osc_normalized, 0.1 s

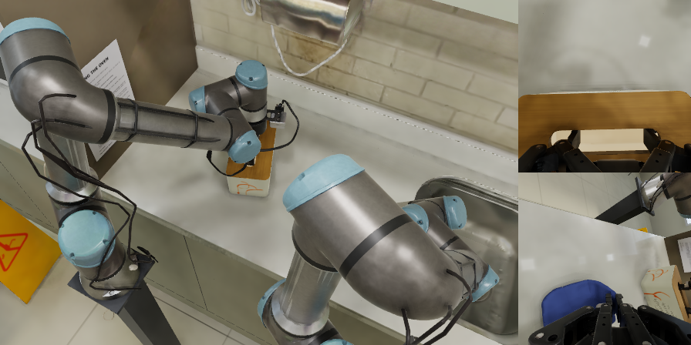R 377 -173 70, -10 74 -66, 17 67 72, 9. L 473 136 86, -1 0 -100, -94 -33 0, 88. Camera -213 -248 1125, 50 27 -82, 47 -88 0

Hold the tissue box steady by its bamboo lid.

[0.041, 0.066, -0.004, 0.209, -0.035, 0.109, 1.00, -0.027, -0.078, 0.001, 0.000, 0.000, 0.000, -1.00]
